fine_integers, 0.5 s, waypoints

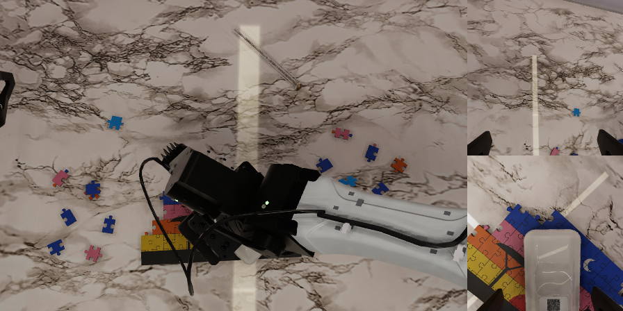R 195 5 35, 23 26 -94, 73 -68 -1, 76. L 309 296 180, 67 -23 -70, -4 -96 27, 94. Camera -2 -4 859, 32 -1 -95, 2 -100 2
19507,482,3538,-27156,-11738,-4774,7630,30866,29607,17951,26698,881,10465,9420

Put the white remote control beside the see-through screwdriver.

19071,-702,2209,-27545,-11635,-4340,7578,30870,29606,17960,26697,879,10470,9420
